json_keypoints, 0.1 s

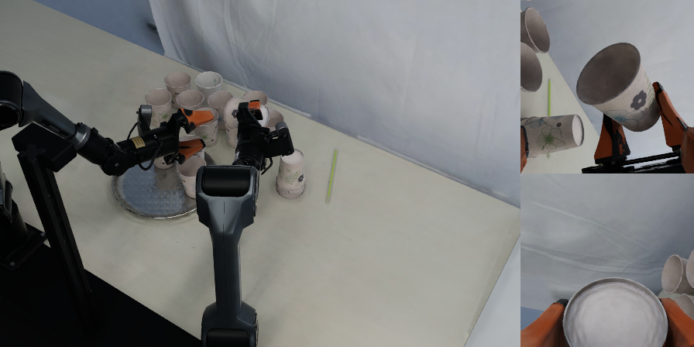R 459 -66 216, 91 40 -7, 4 -26 -96, 55. L 363 21 204, 89 -45 -11, -2 -28 96, 96. Camera -496 -666 1215, 59 36 -72, 53 -85 0
{"right": {"points": [349.5, -114.3, 224.1, 457.5, -56.2, 252.1, 460.6, -75.8, 179.4]}, "left": {"points": [256.9, 74.5, 217.3, 362.4, 4.8, 259.2, 364.4, 37.2, 148.1]}}

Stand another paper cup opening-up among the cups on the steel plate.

{"right": {"points": [344.2, -109.8, 213.3, 453.6, -56.8, 241.7, 454.1, -65.9, 173.5]}, "left": {"points": [262.5, 69.1, 217.8, 369.9, 8.5, 268.8, 370.9, 25.3, 153.5]}}
